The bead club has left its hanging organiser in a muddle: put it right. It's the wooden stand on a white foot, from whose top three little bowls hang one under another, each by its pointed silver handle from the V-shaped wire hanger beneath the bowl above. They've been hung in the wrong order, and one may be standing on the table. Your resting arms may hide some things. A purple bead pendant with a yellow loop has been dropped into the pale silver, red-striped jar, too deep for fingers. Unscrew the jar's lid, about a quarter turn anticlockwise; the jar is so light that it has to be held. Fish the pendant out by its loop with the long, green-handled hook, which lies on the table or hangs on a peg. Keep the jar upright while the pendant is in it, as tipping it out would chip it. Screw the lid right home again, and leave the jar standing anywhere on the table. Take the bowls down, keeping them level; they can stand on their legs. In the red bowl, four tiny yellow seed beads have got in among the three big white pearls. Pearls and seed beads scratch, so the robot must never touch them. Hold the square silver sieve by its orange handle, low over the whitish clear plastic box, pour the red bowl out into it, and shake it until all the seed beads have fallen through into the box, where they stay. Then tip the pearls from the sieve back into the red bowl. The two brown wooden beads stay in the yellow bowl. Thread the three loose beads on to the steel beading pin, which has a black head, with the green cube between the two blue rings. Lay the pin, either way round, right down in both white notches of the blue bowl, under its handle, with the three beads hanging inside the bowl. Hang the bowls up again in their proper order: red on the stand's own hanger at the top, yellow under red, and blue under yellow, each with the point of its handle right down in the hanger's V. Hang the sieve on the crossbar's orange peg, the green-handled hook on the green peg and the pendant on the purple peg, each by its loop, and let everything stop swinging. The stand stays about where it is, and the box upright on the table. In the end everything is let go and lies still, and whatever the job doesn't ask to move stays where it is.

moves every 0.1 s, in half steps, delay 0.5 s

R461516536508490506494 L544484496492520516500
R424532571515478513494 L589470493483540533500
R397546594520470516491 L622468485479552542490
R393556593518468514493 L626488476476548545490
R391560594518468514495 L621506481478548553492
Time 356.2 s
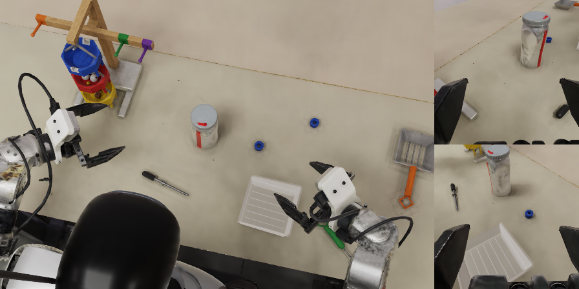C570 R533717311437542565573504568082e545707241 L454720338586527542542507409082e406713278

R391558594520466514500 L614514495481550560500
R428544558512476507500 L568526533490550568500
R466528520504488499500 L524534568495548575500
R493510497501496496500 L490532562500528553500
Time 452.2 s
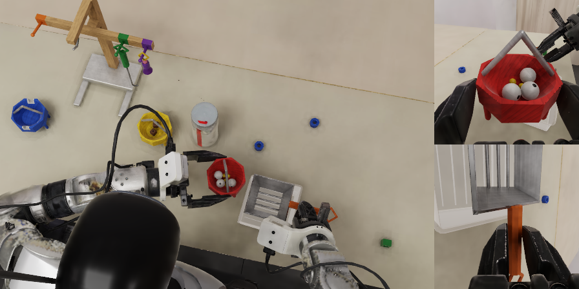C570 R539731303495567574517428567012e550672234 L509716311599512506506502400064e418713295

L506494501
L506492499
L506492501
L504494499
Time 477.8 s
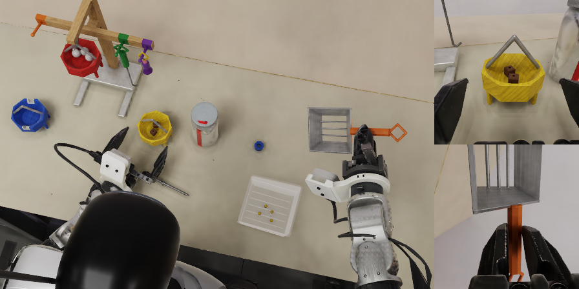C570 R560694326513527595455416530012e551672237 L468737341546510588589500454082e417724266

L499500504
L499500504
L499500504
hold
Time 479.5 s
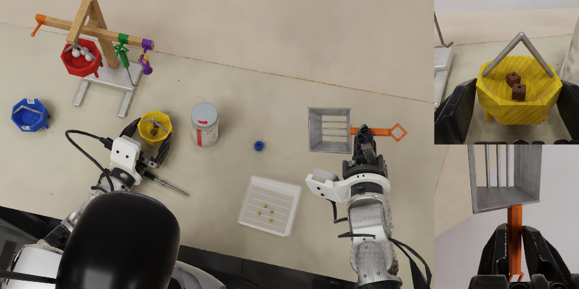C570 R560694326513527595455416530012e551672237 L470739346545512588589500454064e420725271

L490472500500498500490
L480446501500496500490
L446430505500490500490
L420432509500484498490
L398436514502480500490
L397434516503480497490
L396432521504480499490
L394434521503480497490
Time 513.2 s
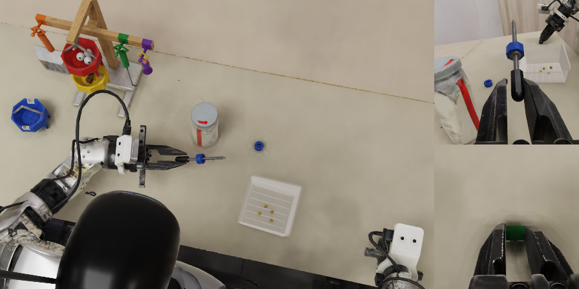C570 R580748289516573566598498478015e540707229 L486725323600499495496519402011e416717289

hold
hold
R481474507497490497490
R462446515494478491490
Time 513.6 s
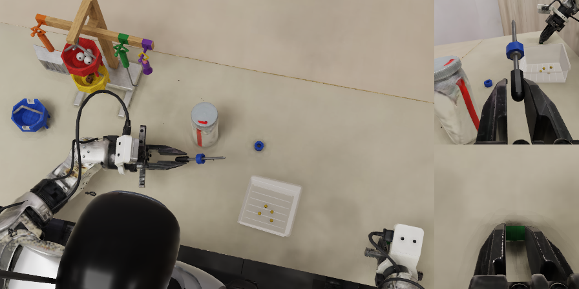C570 R580748289516573567598498479015e541707229 L486725323600499495496519402011e416717289

R419432538490448484490
R385428562489426478490
R362440568486414477490
R353448566484412477490
R353450564482414477490
R354450559480414478490
R357456548476416479490
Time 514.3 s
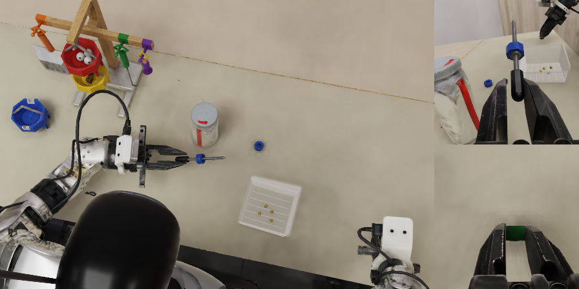C570 R571739293508577563599488502015e544701229 L486725323600499495496519402011e416717289

R359466540475418479490
R362476533470420476490
R367484530465420473490
R380486531465422467490
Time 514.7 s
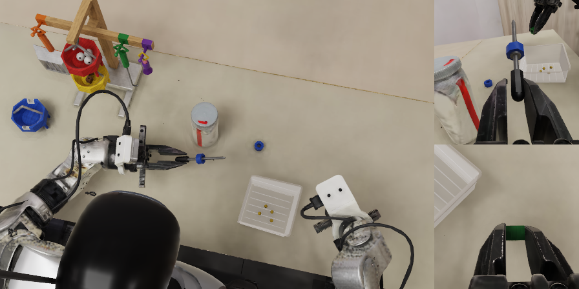C570 R547728306491583555581474553015e550691240 L486725323600499495496519402011e416717289

R389480535467424467490
R436490524478452476490
R480498513489480486490
R507500504
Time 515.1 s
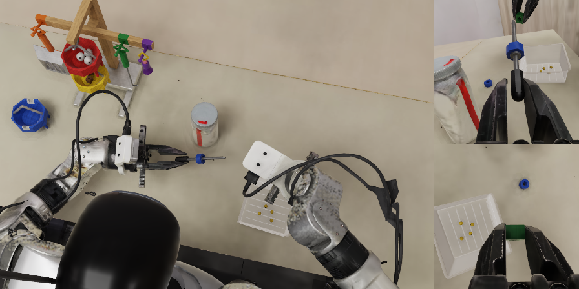C570 R520717317477589539538471588015e551682263 L486725323600499495496519402011e416717289

R497490507
R496488509506496501490
R496488509506496501490
R496490507
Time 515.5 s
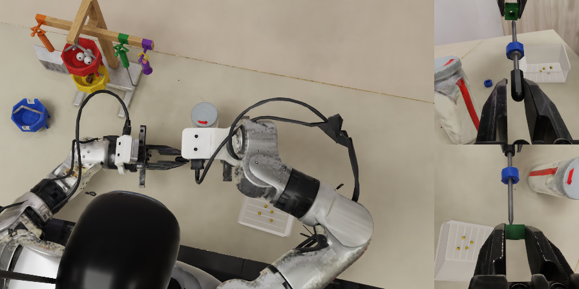C570 R506716320481597517504483599015e544676282 L486725323600499495496519402011e416717289

R497492507
R499494504
hold
hold
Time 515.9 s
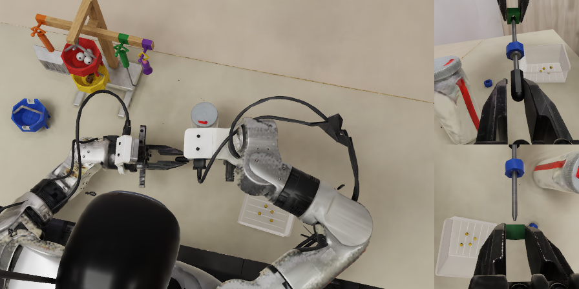C570 R506716320482597517502483599015e543676282 L486725323600499495496519402011e416717289

hold
hold
R501504496
R502508491
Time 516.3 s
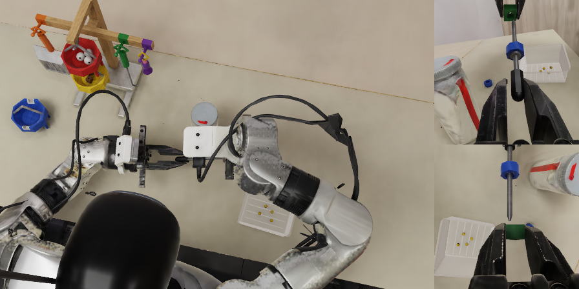C570 R506714321481597518502482598015e543676282 L486725323600499495496519402011e416717289

R502508491
R501506494
R495508497
R489510498
R485514499
R487514499
R484516500
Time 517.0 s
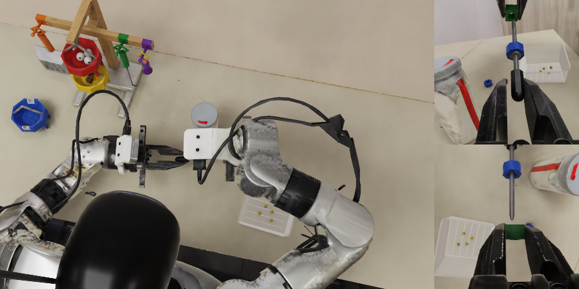C570 R506715321482596519502481598015e544676282 L486725323600499495496519402011e416717289

R478518501
R474518502
R476518502
R486512501
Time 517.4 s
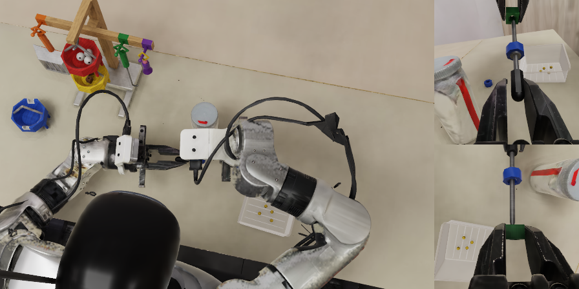C570 R504716321481596519503481598015e542677284 L486725323600499495496519402011e416717289

R494508499
R500504498
R500504498
R500504498
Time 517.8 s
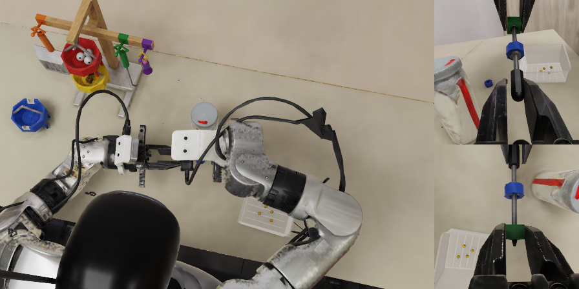C570 R500719321481596518502482598015e540678286 L486725323600499495496519402011e416717289

R500504500
hold
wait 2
R500502498500500498515
R500502498500500500515
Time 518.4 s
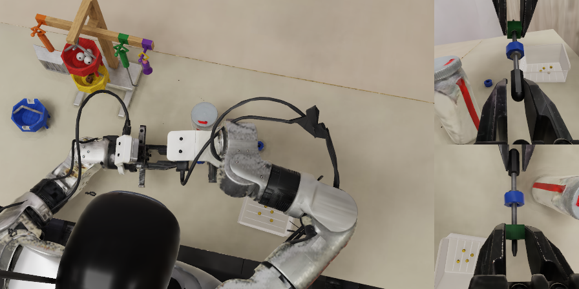C570 R499719321481596519503481598015e539679287 L486725323600499495496518402011e416717289

R500500500500500500513
hold
hold
hold
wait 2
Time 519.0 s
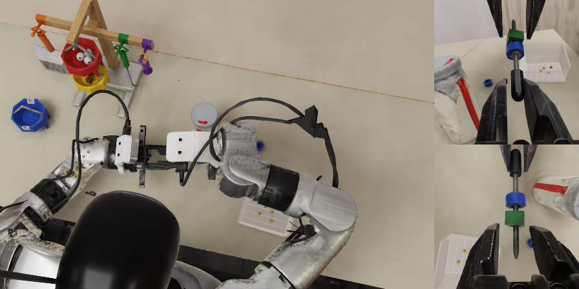C570 R499720321482597518502482598029e539679287 L486725323600499495496518402011e416717289

hold
R528484497
R556470493500502500500
R575498511499528513500
R568538525496550528500
R565570542495572540500
R566572552500580541500
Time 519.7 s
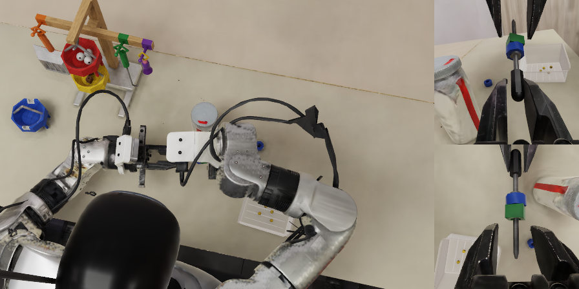C570 R503718321482597519503481598029e542680284 L486725323600499495496518402011e416717289

R563574559500582541500
R565576558500582541500
R542546539501554529500
R521518520501526514500
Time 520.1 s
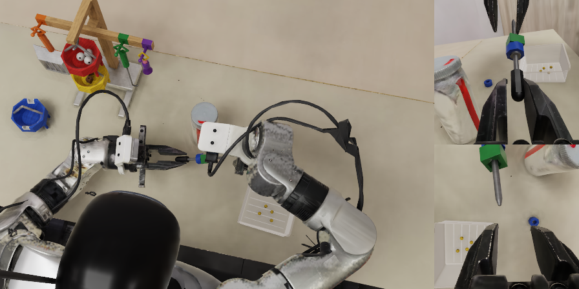C570 R514724325477595523530485594029e545684279 L486725323600499495496518402011e416717289

R501498506501506504500
R494500499
R491500498
R491498498
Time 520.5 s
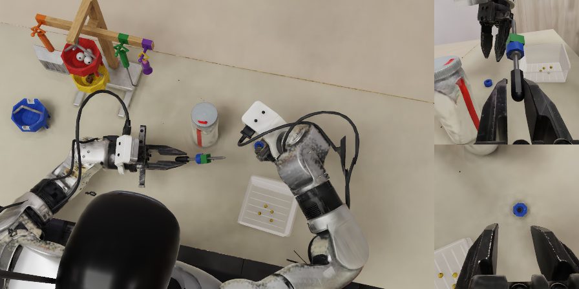C570 R525737333469589534571498570029e545694276 L486725323600499495496518402011e416717289

R491498498
R496498499
R498500500
hold
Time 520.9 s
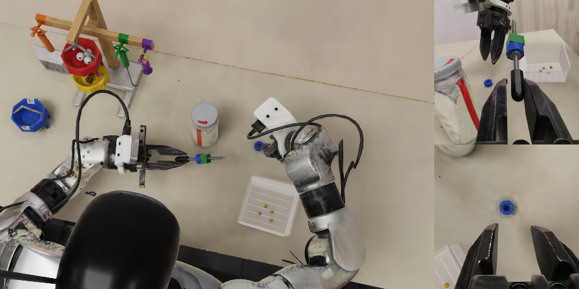C570 R526737334470588536573498568029e545696276 L486725323600499495496518402011e416717289

hold
hold
R493522506
R484544512500498502500
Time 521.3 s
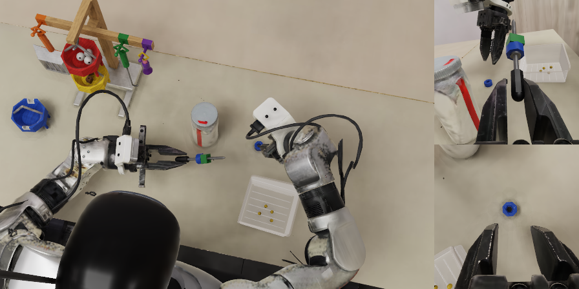C570 R525737334469588536573498568029e544696276 L486725323600499495496519402011e416717289

R483556514
R491556514
R496544511
R500536508
R505522503
R504512501
R506508499
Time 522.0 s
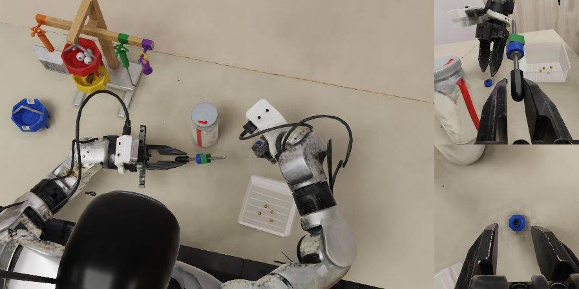C570 R521744337465587535572501569029e542699278 L486725323600499495496519402011e416717289

R503506497
R503506497
R503504497
R503504497
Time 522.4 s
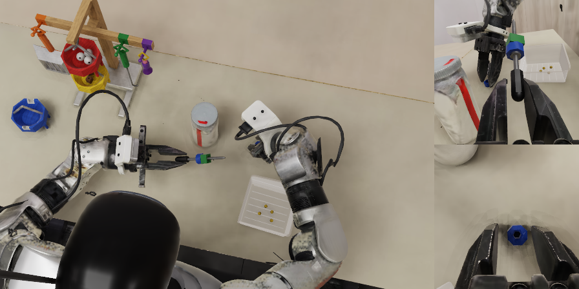C570 R520747338466587536573500569029e540701279 L486725323600499495496519402011e416717289

hold
hold
hold
hold
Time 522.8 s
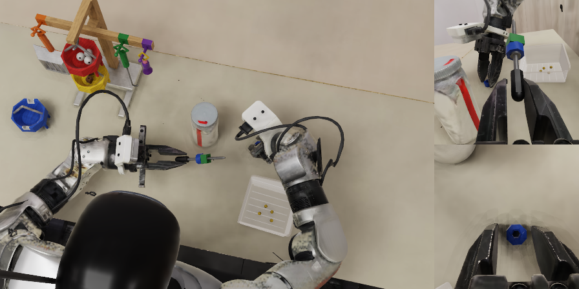C570 R521748338467587536573500569029e540701279 L486725323600499495496519402011e416717289

R502500500500500500470
R502500500500500500470
R502500500500500500483
R500500500500500500483
R500500500500500500483
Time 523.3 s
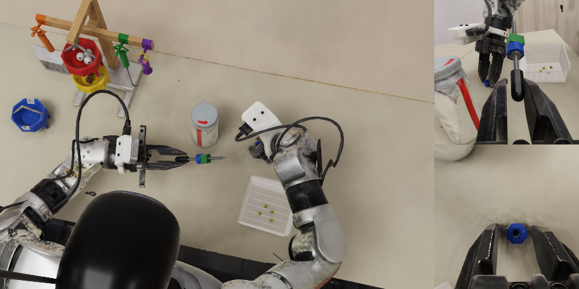C570 R521748338467587536572499569029e540702279 L486725323600499495496519402011e416717289

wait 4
R496464491503500514490
R493428481505500528490
R477388464511498563490
R458370454515494589490
R447360451519494605490
R440350457524494607490
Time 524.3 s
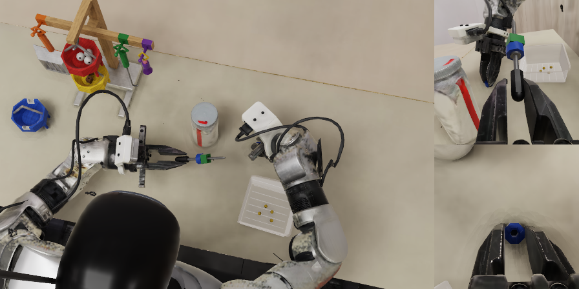C570 R522746337466587537573500568017e542701276 L486725323600499495496519402011e416717289

R430368457524496607490
R423384455522498608490
R444422472517498572490
R477450489512500534490
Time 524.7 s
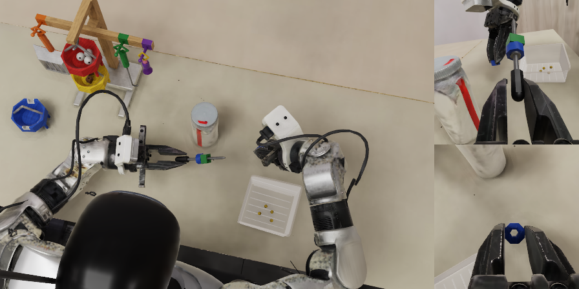C570 R518731329435565539568526569017e545702268 L486725323600499495496519402011e416717289

R498476499506500509490
R495486497503498505490
R497490497
R497492497
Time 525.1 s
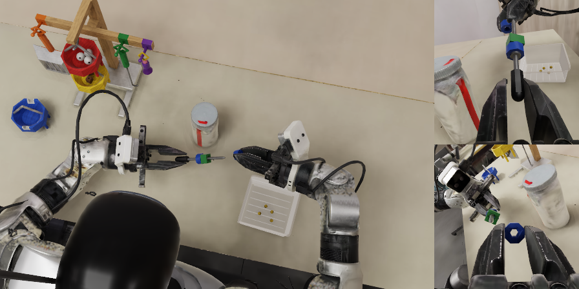C570 R507714322411515543544553573017e545708260 L486725323600499495496519402011e416717289

R498494499
R498496499
hold
hold
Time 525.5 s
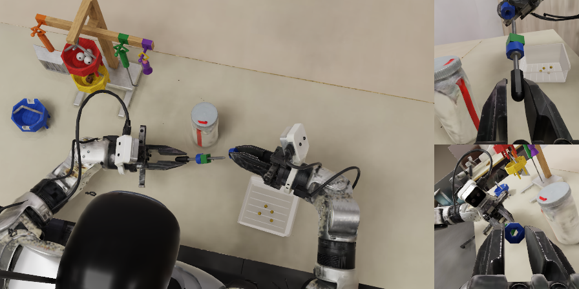C570 R506712322411512544543552574017e543710259 L486725323600499495496519402011e416717289

hold
hold
R495510495
R490520492499500502490
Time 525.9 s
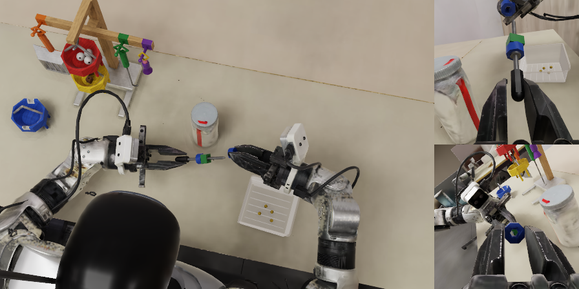C570 R506711322411510543542552574017e543710258 L486725323600499495496519402011e416717289

R492518494
R496512499
R494510501
R488512503
R486514503
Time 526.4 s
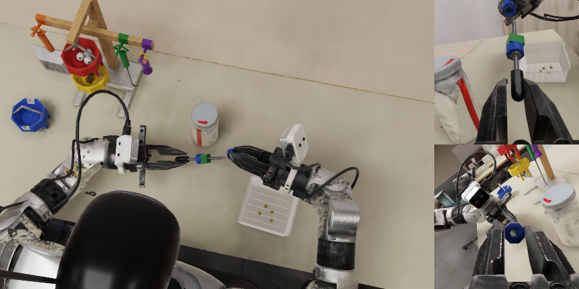C570 R505712321410509543541553574017e543711258 L486725323600499495496519402011e416717289

R486516503
R480518503
R470522503
R466522504
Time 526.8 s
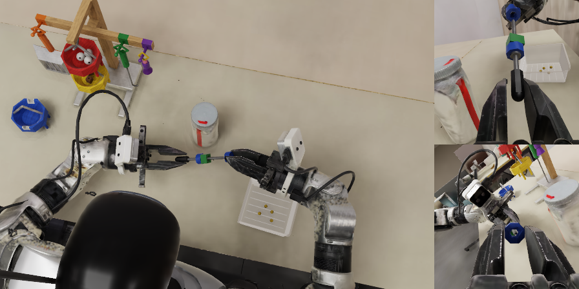C570 R504713321410508543540553574017e542712257 L486725323600499495496519402011e416717289

R466522504
R478516503
R488510501
R496506501
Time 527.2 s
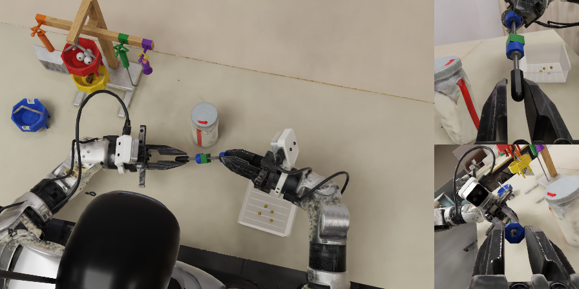C570 R501715321410509544541553574017e541714258 L486725323600499495496519402011e416717289

R498504500
R498504500
R498504500
R498504500
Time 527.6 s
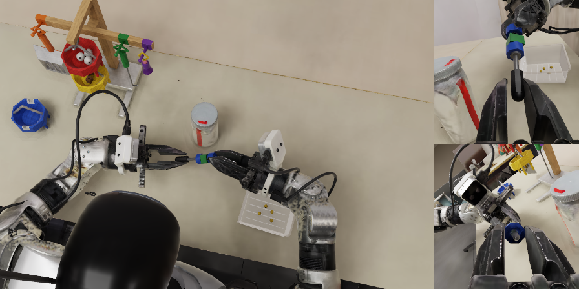C570 R497718322410509544541553574017e539716258 L486725323600499495496519402011e416717289

hold
hold
hold
hold
R500498500500498500514
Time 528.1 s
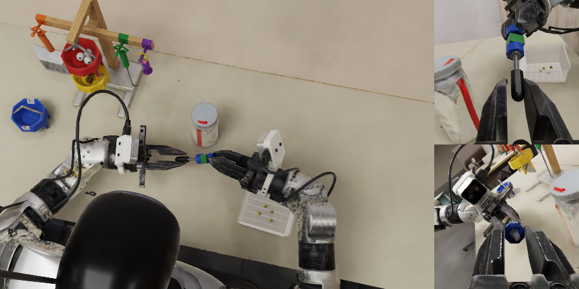C570 R497718322410509543541553574017e539716258 L486725323600499495496518402011e416717289

R500500500500498500513
R500500500500500500511
hold
hold
hold
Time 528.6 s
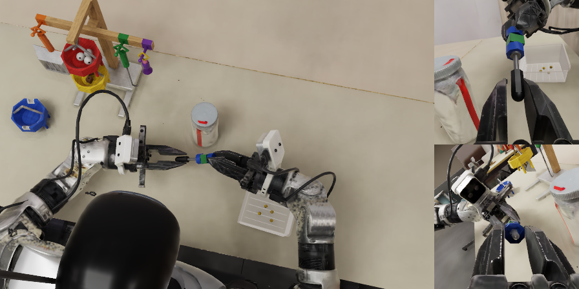C570 R497718322410510543541553574018e539716258 L486725323600499495496518402011e416717289

hold
hold
hold
R526484496
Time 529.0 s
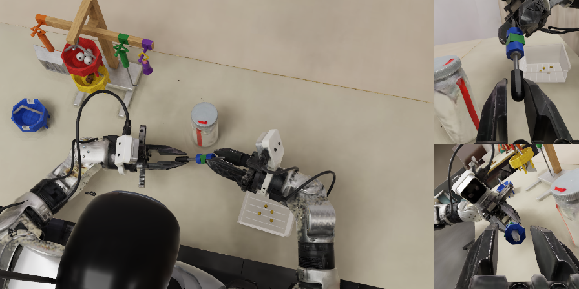C570 R497718322410510543541553574029e539715258 L486725323600499495496518402011e416717289

R550470492
R573464480498498500509 L448506498493470504491
R583464476499498502509 L399512497483442508491
R593472466501500504512 L365504495480424509491
R597480458499500504508 L369488502482420504491
R565486472501502504505 L366486507486418503491
R533490490 L363488510487418505491
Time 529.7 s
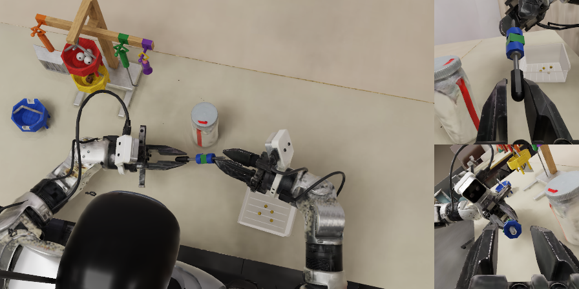C570 R504715320410511543542552574032e542712256 L484727323600500500500517401011e412714285

R508496500 L360492509487418507491
R506500501 L357496505486418510491e492440422
R506500501 L355500504484418510491e502448430
R506500501 L351504503482418510491
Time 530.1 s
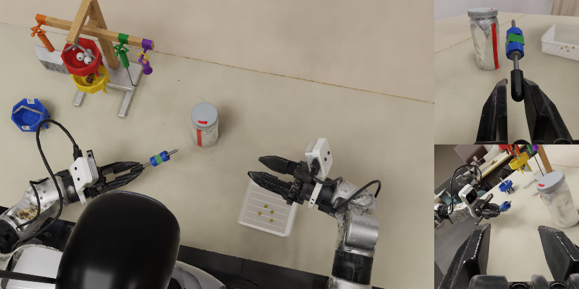C570 R519712314410511542541553574044e546707253 L459731321588512546546503411011e399705267

R504500501 L350510501478420511491
Re507488496 L349512497478420511491
Re507488496 L390510522474440510491
L431510545469462507491
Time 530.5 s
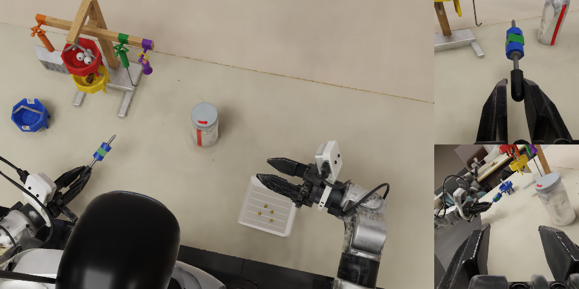C570 R519711314410509543541553574044e547706252 L431732321549525584586498450011e396693253

L470508536476484504491
L480508513486490503491
L489506496495494503491
L493506496
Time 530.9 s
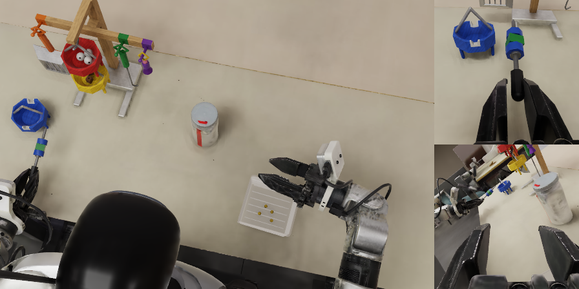C570 R520711314410511543542552574044e547705252 L409733322512536593599499488011e396687249

L495504495
L495504495
L495502497
L497502497
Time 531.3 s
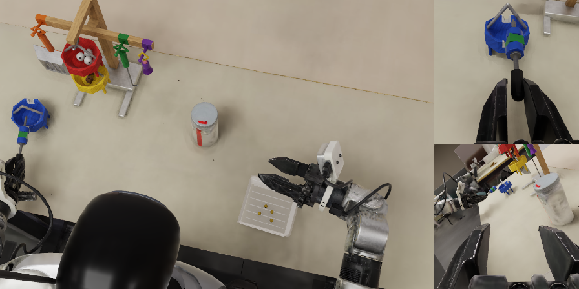C570 R520711314410510543541553574044e548705252 L406734327505545589600499495011e394684253

hold
hold
hold
hold
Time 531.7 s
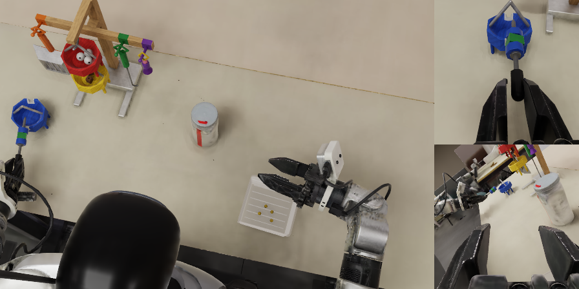C570 R520711314410510543541553574044e548704252 L406734327504545589600500495011e394684253

L497500515494500499491
L497498532490500500491
L498498542490498500491
L496500542494496499491
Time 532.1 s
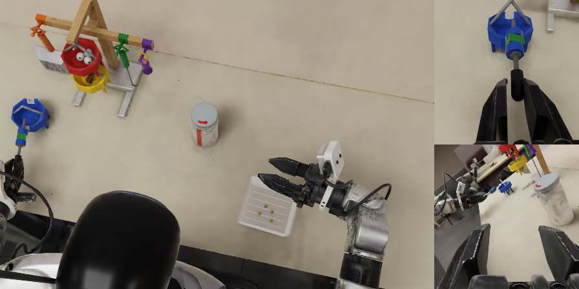C570 R520711314410510543541553574044e548704252 L406734327504546589600500495011e394683254

L495502538
L494504536
L494510528
L494512526
L493514522
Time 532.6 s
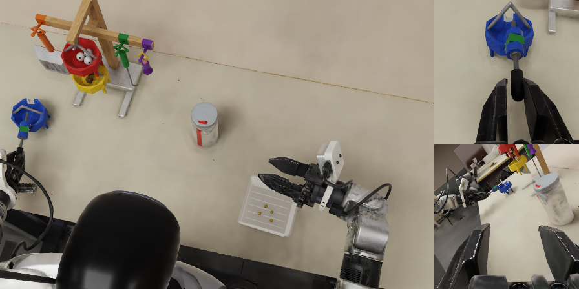C570 R520711314410510543541553574044e548704252 L406734333505550586600501494011e393682259

L495514522
L497512513
L495508505
L496504501
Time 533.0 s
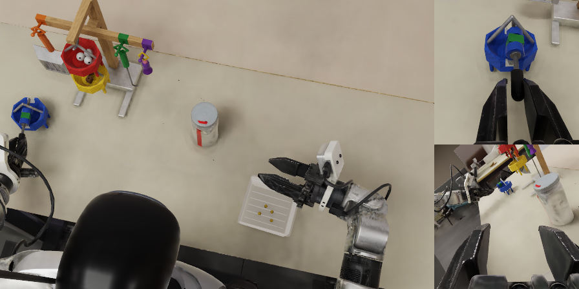C570 R520711314410510543541553574044e548704252 L406734339504550586600500495011e393684264

hold
hold
L499498502
L500498502
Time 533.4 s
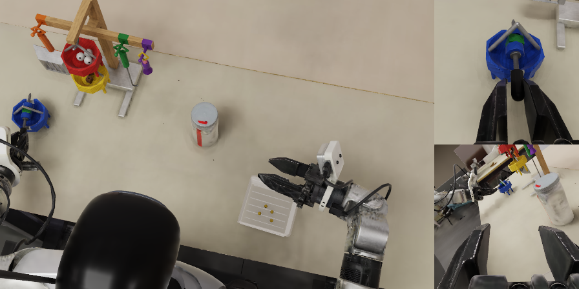C570 R520711314410510543541553574044e548704252 L406736341504551586600500496011e393685266

L500498502
hold
hold
hold
L505500503502494500491
